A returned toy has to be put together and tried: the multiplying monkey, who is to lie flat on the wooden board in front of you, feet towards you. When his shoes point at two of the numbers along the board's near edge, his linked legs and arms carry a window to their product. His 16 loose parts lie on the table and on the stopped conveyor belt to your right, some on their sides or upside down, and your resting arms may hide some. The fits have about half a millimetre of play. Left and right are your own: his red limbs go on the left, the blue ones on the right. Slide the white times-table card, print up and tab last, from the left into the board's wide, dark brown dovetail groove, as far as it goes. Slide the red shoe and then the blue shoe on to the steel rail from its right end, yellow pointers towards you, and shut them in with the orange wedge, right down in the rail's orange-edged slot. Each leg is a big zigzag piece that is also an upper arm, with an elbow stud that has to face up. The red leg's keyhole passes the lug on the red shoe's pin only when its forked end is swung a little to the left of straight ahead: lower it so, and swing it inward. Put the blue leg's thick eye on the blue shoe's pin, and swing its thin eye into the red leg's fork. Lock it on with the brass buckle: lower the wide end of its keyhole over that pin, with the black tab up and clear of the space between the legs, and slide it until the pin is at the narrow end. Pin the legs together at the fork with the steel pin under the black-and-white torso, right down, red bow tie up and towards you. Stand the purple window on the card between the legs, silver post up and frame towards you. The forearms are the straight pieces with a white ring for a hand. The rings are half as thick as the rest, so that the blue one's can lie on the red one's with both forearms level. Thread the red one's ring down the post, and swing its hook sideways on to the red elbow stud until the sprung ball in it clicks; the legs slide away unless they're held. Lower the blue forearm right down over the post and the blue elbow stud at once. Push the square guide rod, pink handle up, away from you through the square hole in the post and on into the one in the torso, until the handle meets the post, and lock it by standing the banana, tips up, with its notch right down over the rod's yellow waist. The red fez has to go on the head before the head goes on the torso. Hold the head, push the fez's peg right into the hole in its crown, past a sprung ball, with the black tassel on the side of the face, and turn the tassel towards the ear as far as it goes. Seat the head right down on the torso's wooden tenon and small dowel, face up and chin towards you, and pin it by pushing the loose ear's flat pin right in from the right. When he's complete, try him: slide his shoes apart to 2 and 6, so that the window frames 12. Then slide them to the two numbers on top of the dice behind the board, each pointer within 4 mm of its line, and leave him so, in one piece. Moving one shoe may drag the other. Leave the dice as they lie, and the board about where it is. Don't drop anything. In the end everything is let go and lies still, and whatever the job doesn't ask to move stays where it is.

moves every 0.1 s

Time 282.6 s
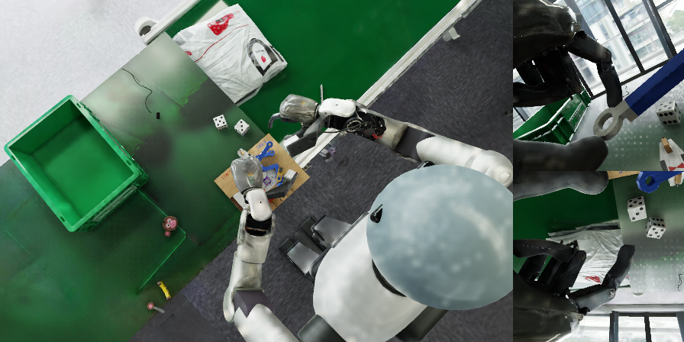C580 R515745321457587475419476554048e612748315 L495763298475592530516534407025e488747200

R495510495500500500500 Le495497502
R496507496 Le494497502
R497506496e496505488
R497506496501500500500e495506486
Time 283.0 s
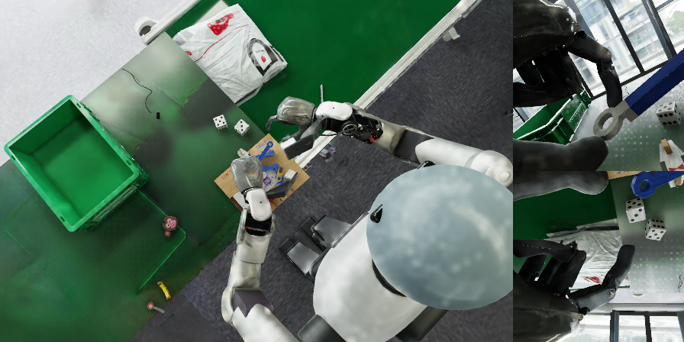C580 R513748321457587476419475553048e611749312 L495763298475592530515535407025e487746200

R497506495
R497505496
R497505497
R498503497
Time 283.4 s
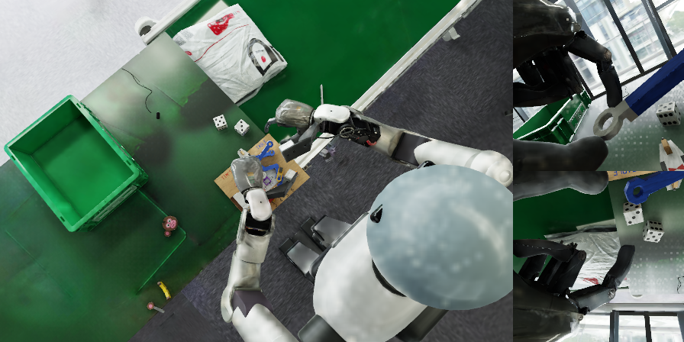C580 R512750320457587477419475553048e610750310 L495763298475592530515535407025e487746200

R499501498e498502494
Re498502494
R500500498
hold
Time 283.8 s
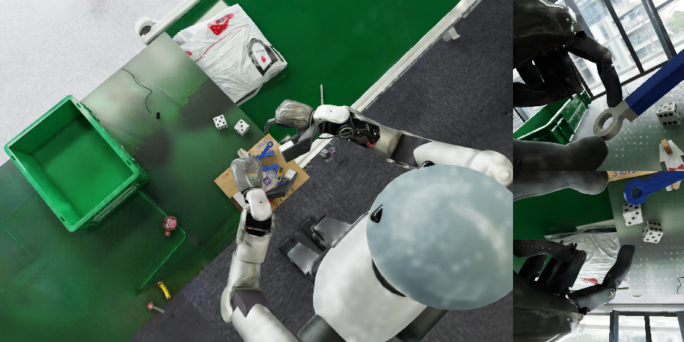C580 R512750320457587476419475553048e610750309 L495763298475592530515535407025e487746200

hold
hold
R496507497499500499490
R493513496499500497490
R493512496
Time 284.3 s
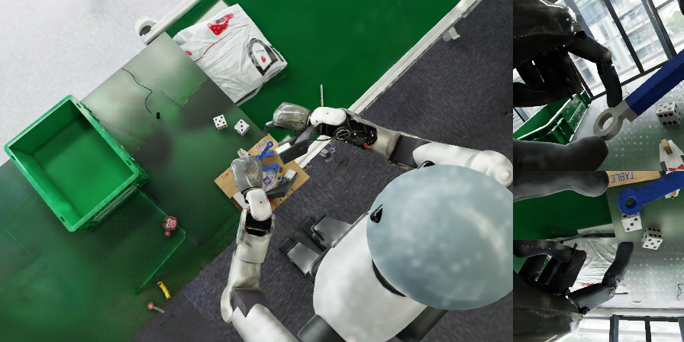C580 R511754318459588475419478554043e609750308 L495763298475592530515535407025e487746200

R494508498499500499494
R495507498499500500494e495502492
R496507498e495502491
R498505497
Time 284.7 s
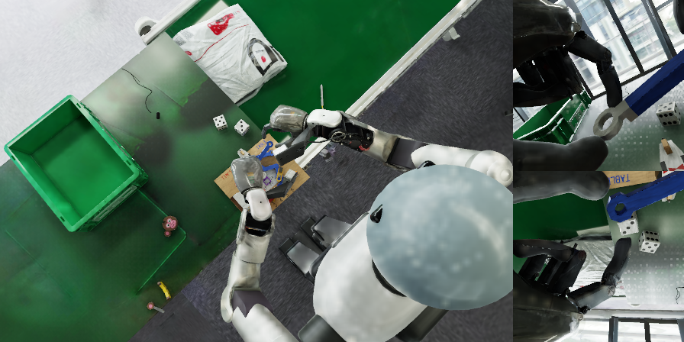C580 R509756318460588475418478554037e607751306 L495763298475592530515535407025e487746200

R498505498
R497505498
R497506497
R497506498
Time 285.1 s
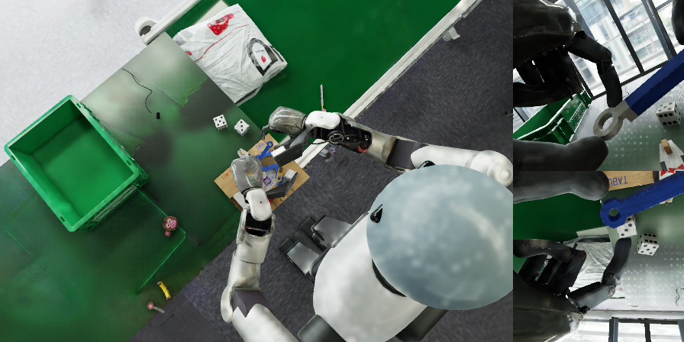C580 R508758317460588475419478554037e607751305 L495763298475592530515535407025e487746200

R498504499
R499502499500500499465
R500501499500500499465
R500500500500500500486
